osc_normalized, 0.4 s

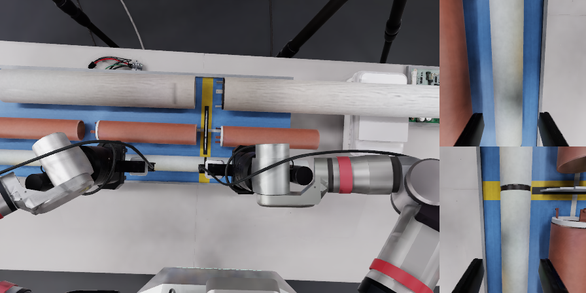R 241 -53 210, -3 19 -98, 100 1 -3, 59. L 238 259 206, -3 -19 -98, -100 -2 4, 59. Camera 309 23 1095, -1 -2 -100, 5 -100 2

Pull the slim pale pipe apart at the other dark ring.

[0.003, -0.032, -0.004, 0.000, 0.000, 0.000, -0.39, -0.004, -0.046, 0.001, 0.000, 0.000, 0.000, -0.39]
